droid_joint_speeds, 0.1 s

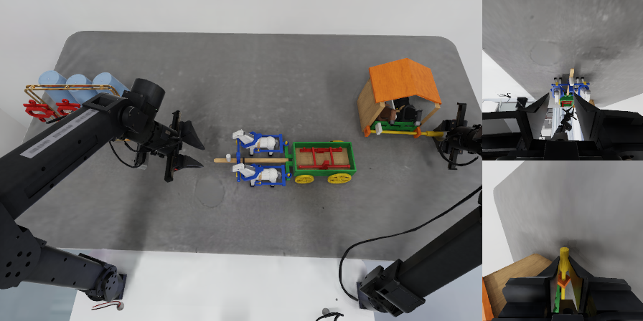R joints -37 118 76 -15 -22 60, 426 -550 29, 60 0 -80, -80 1 -60, 14. L joints -17 93 69 -51 35 -113, 290 103 130, 2 -61 -80, 100 2 0, 44. Camera 3 -16 717, 43 3 -90, 3 -100 -2

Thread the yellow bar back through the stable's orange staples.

[0.08, -0.06, -0.10, 0.07, 0.05, 0.08, 1.00, 0.00, 0.00, 0.00, 0.00, 0.00, 0.00, 0.51]
